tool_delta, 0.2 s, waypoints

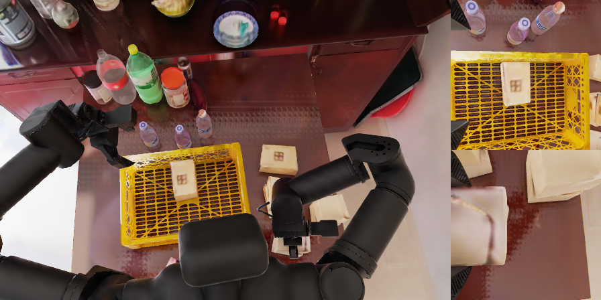R 206 1199 152, 17 98 -1, -1 0 -100, 90. L -294 982 391, 34 94 3, 9 0 -100, 103. Camera 1313, -2 93 37, 100 2 0

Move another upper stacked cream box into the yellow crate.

R500499498500500500493 L500500500500500500499
